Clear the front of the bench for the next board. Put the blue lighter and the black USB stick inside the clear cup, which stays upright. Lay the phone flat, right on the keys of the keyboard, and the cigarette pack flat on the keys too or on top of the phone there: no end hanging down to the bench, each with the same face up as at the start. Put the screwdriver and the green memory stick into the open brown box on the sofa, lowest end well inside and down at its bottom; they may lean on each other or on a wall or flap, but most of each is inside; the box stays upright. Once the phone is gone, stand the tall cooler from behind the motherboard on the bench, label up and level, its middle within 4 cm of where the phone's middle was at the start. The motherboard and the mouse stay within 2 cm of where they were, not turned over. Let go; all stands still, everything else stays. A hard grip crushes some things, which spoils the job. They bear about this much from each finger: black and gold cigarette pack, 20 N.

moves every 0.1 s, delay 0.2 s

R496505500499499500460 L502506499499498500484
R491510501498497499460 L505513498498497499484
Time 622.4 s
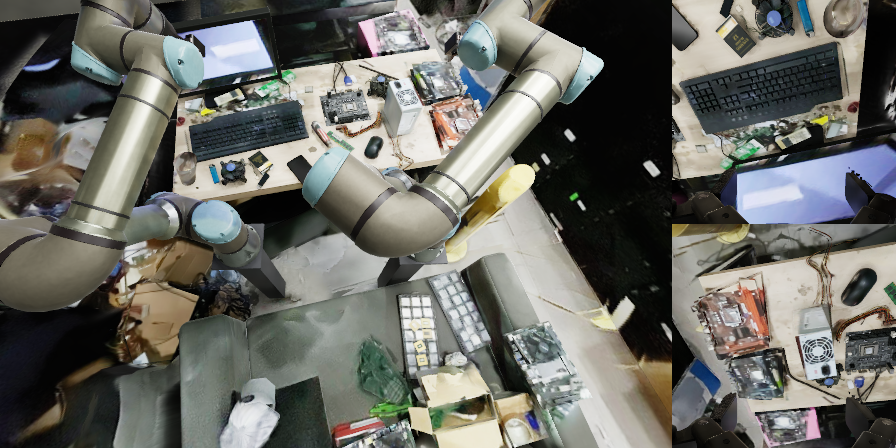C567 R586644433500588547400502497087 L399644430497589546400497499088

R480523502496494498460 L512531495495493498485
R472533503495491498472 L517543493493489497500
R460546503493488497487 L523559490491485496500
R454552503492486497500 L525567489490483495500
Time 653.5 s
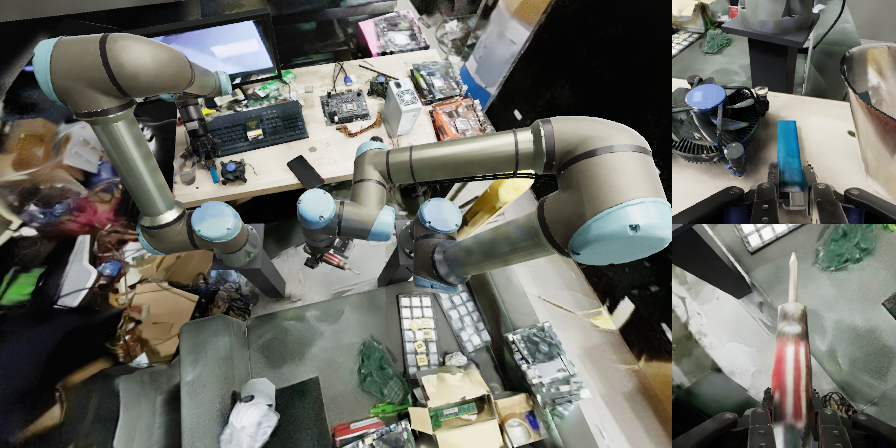C567 R490712312500600500456500410029 L383744413523567429406496466022

R530513429500492500490
R533516431500491499490
R539520435500491500490
R542522437500491500490
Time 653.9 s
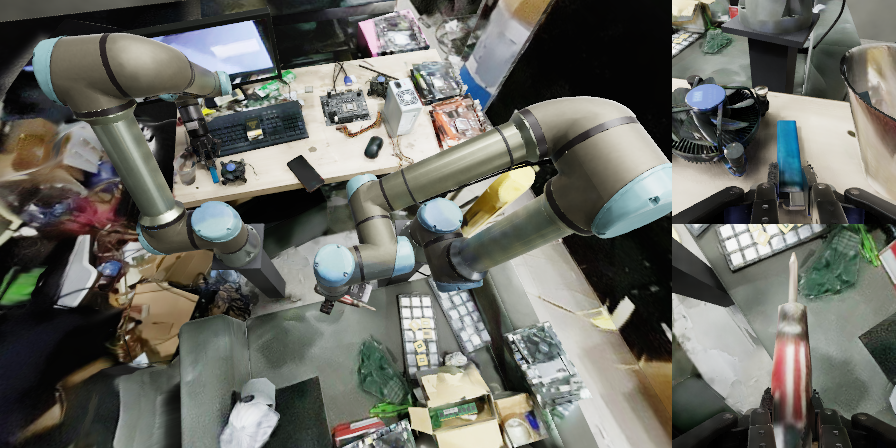C567 R500716285500600500466500406029 L383744413523567429406496466022

R547526442500491500490
R549529446501491500490
R553532452501491500490
R555533455500492500490
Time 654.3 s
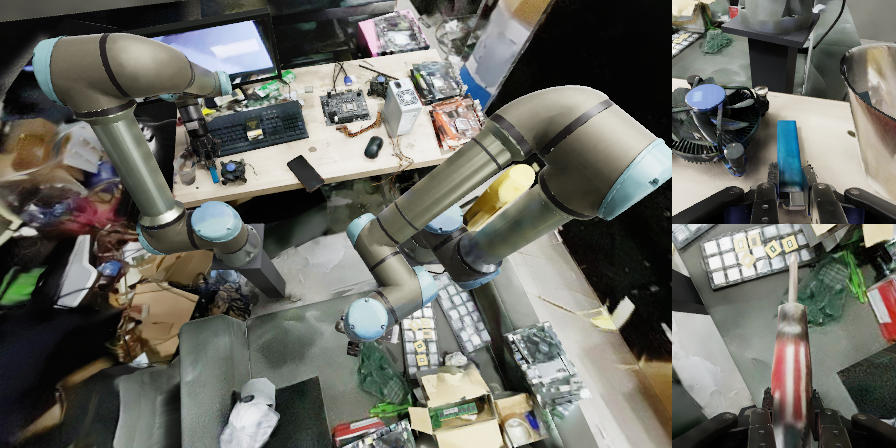C567 R515724263500600500477500403029 L383744413523567429406496466022

R557534458500492500490
R558535459500492500490
R559536460500491500490
R558535459500492500490
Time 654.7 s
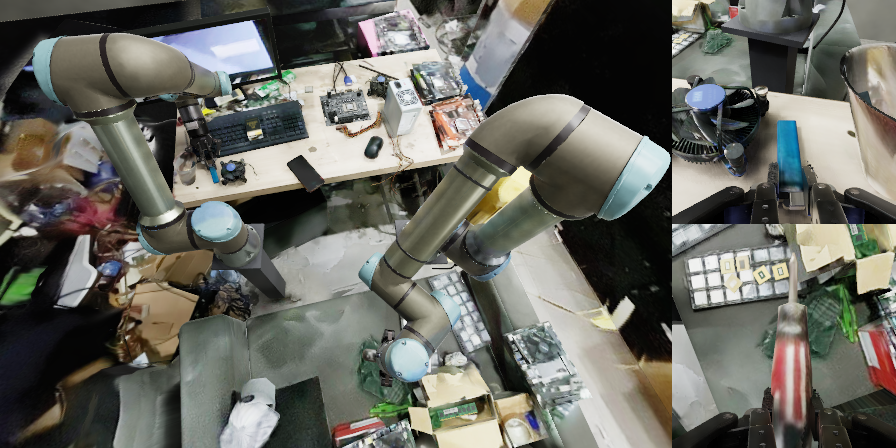C567 R535736246500600500488500401029 L383744413523567429406496466022

R558535459500492500490
R557535459500492500490
R557536459500491500490
R557536459500491500490
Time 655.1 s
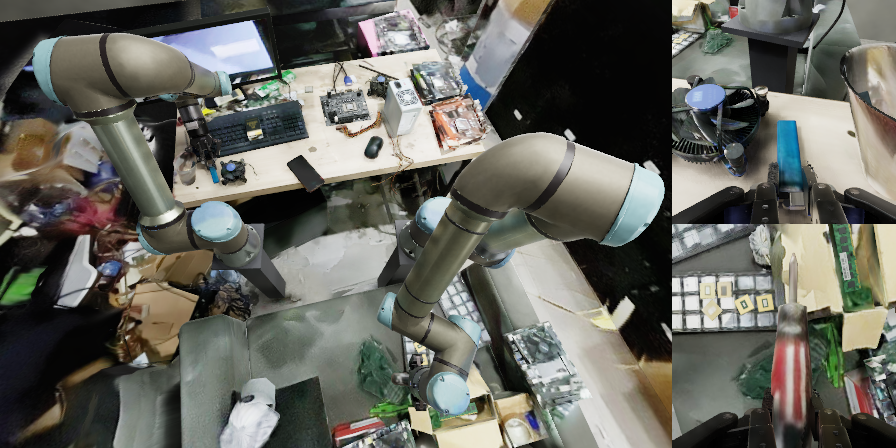C567 R557749231500600500499500400029 L383744413523567429406496466022

R558535459500492500490
R558535460500492500490
R552532463500493500490
R546529467500493500490
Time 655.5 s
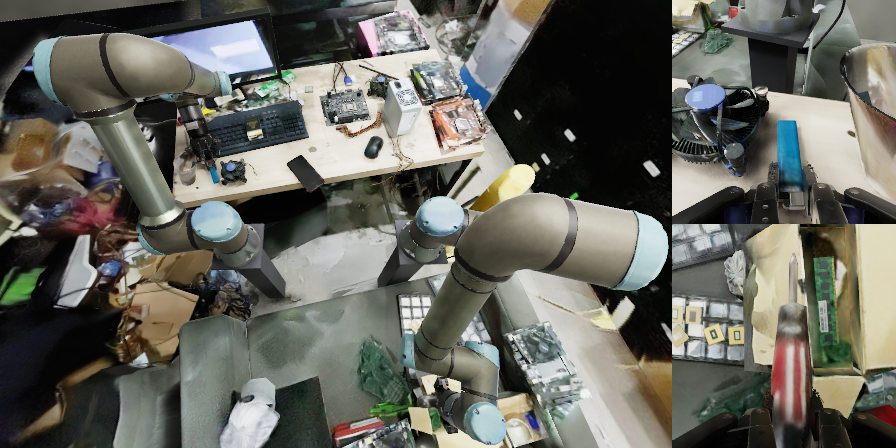C567 R578762216500600500510500400029 L383744413523567429406496466022

R531519477500496500490
R521513485500497500490
R508505494
R504503497
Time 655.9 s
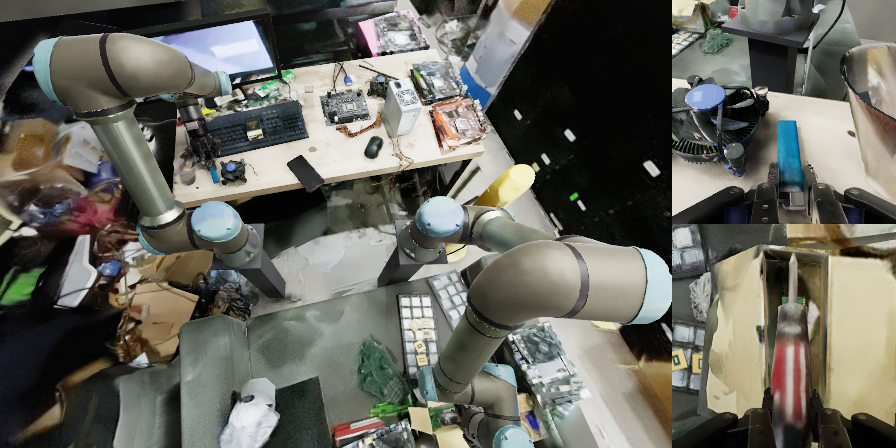C567 R593772205500600500517500401029 L383744413523567429406496466022

hold
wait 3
R500506500 L499495504
R501512500 L498491508
R501523500 L495477518
